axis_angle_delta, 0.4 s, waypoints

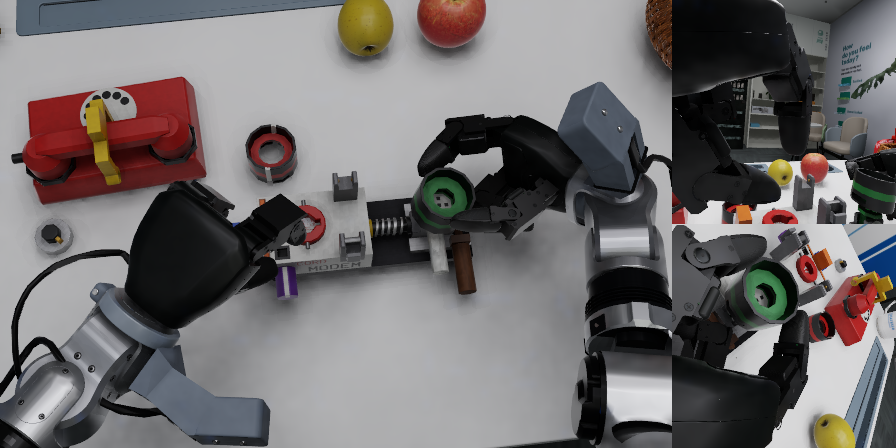R 316 -86 108, -34 94 -5, 92 33 -21, 49, tips 2 53 130, 0 112 124, -41 42 60. L 263 57 145, 39 -51 -77, -39 66 -64, 24, tips 6 -67 119, 2 -105 125, -40 -49 61. Camera 54 30 776, 34 -3 -94, -8 -100 0

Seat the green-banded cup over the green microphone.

right position: -0.1 0.2 -1.0; rotation: -0.96 -0.03 -0.27 1.5; gripper: 3.3; index: 0.0 0.0 0.0; middle: 0.0 0.0 0.0
left position: 0.0 0.0 0.0; rotation: 0.99 0.07 -0.11 0.1; gripper: 3.0; thumb: 0.0 0.0 0.0; index: 0.0 0.1 0.0; middle: 0.0 0.0 0.0
